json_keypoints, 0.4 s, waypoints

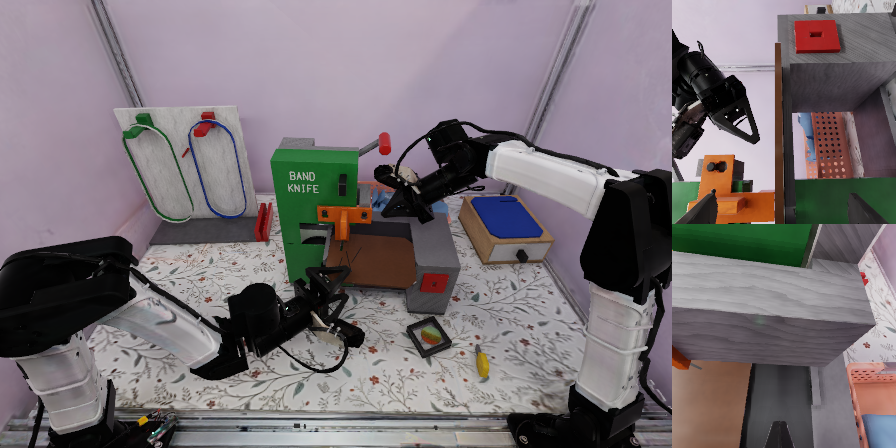R 383 -101 213, 10 77 -63, 99 -1 15, 0. L 223 -3 160, 62 -78 -2, 0 3 -100, 80. Camera -174 6 647, 77 1 -64, 0 -100 -1
{"right": {"points": [370.4, -193.3, 289.4, 372.9, -101.2, 211.9, 392.7, -101.5, 214.8]}, "left": {"points": [148.1, 90.9, 163.1, 222.9, -1.4, 110.6, 222.8, -4.4, 210.2]}}

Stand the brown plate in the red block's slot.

{"right": {"points": [370.0, -193.0, 287.9, 371.9, -101.2, 210.0, 391.7, -101.5, 212.7]}, "left": {"points": [162.6, 68.4, 161.1, 237.8, -24.2, 112.2, 237.5, -26.3, 206.4]}}
